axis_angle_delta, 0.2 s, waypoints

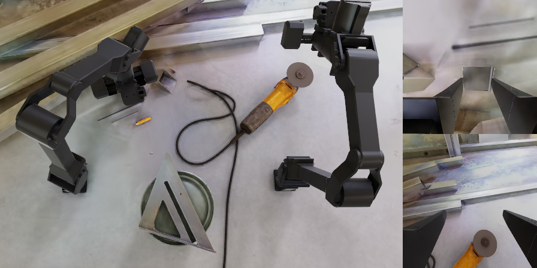R 356 -313 281, 76 -2 -65, 0 -100 2, 86. L 287 176 33, 9 3 -100, -34 94 0, 38. Camera -115 53 966, 26 -11 -96, -2 -99 11

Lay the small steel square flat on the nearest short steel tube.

right position: 0.0 0.0 0.0
left position: 3.2 -1.9 3.8; rotation: -0.16 -0.26 -0.95 2.0; gripper: 0.0
